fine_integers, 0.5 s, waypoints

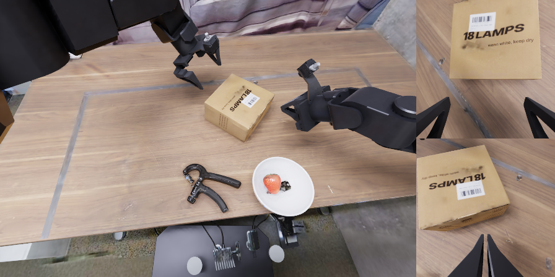R 527 -175 118, 57 41 -71, 59 -81 1, 4. L 648 27 123, -14 -57 -81, -79 56 -26, 91. Base. Camera 218 28 501, 49 0 -87, 1 -100 0
52700,-17520,11804,-25719,-8496,-10639,412,64821,2743,12250,11328,-24230,6736,9117,0,0,0

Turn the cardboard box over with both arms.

52315,-16422,11551,-25536,-8640,-10554,345,65795,3283,12088,11210,-24326,6760,9200,-8,20,-1
